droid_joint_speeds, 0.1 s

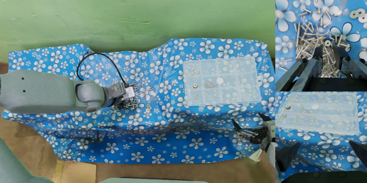R joints -123 69 70 135 29 -28 -29, 294 -329 105, 78 22 -59, 26 -97 -3, 101. L joints 128 51 -54 -119 -83 16 -8, 388 122 18, 24 -31 -92, -93 -33 -13, 21. Camera 140 2 873, 31 9 -95, 2 -100 -9

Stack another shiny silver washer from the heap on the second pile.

[0.00, 0.00, 0.00, 0.00, 0.00, 0.00, 0.00, 0.00, 0.08, 0.03, -0.03, 0.06, -0.01, -0.03, -0.01, 0.80]
